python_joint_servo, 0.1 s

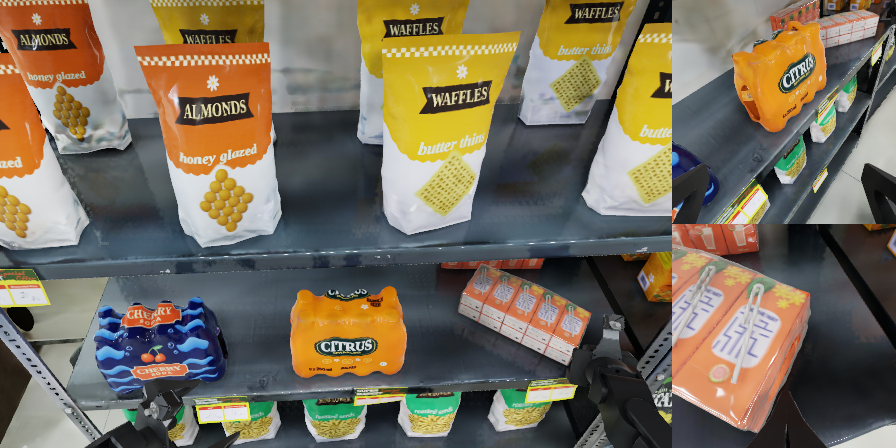R joints -9 45 20 -86 -50 -24 24, 485 -451 51, 81 -19 -55, -23 -97 -1, 0. L joints -14 -48 0 122 40 -26 -25, 327 212 191, 66 -66 -35, -74 -65 -16, 99. Camera -14 29 869, 73 -1 -68, -4 -100 -2
right.servo_j([-0.161, 0.787, 0.356, -1.499, -0.879, -0.420, 0.420])
right.gripper.move(0.000)
left.servo_j([-0.250, -0.839, 0.003, 2.129, 0.702, -0.453, -0.433])
left.gripper.move(0.099)

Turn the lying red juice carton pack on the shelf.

right.servo_j([-0.168, 0.779, 0.375, -1.504, -0.859, -0.437, 0.427])
left.gripper.move(0.100)
